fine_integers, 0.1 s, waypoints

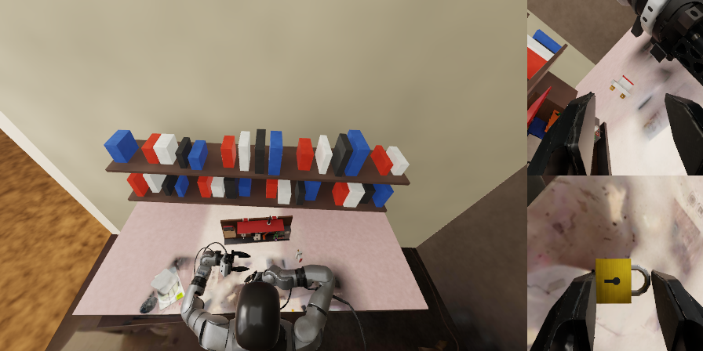R 187 61 66, -2 58 -81, 67 61 42, 37. L 259 69 135, -2 -100 -4, -70 4 -72, 49. Camera -69 12 1021, 70 1 -72, 4 -100 3
18703,6059,6551,-9971,-26020,-8221,3746,25860,6945,13531,7158,-18122,17230,4889

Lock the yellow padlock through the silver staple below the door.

18964,6239,7393,-8900,-26484,-9022,2662,25690,5362,13403,6594,-18414,17031,4984
